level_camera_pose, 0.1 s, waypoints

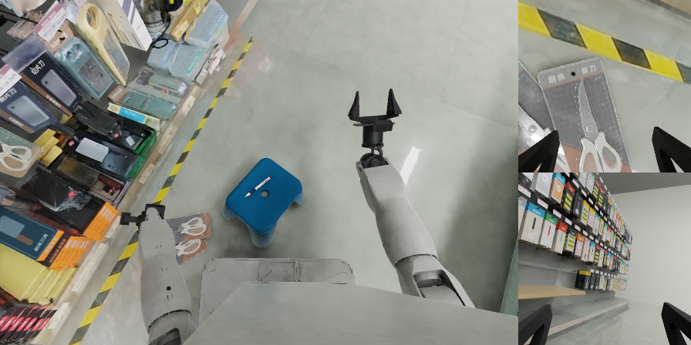R 338 630 474, -7 -54 84, 99 -15 -1, 89. L -402 984 160, -33 93 16, 9 -14 99, 74. Base. Camera 1156, 0 94 34, 100 0 0
R584658369493446584599485499089 L399746290467593516509486599074 B500500500

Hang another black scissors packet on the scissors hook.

R584657369493445584599486499089 L405752289475596513503487599075 B500500501
